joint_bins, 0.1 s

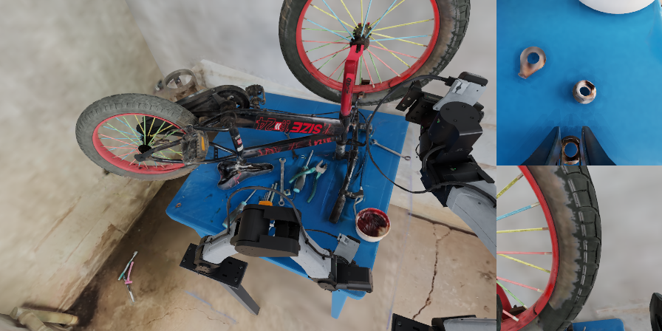R joints 25 83 68 18 24 13, 451 -177 491, 100 2 5, 3 -97 -26, 97. L joints -79 129 62 -6 -35 -63, 168 -64 20, 60 -13 -79, -19 -98 2, 14. Camera -149 -37 960, 50 35 -79, 36 -92 -18

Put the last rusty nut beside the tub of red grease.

128 128 128 128 128 128 254 128 128 128 127 128 128 0
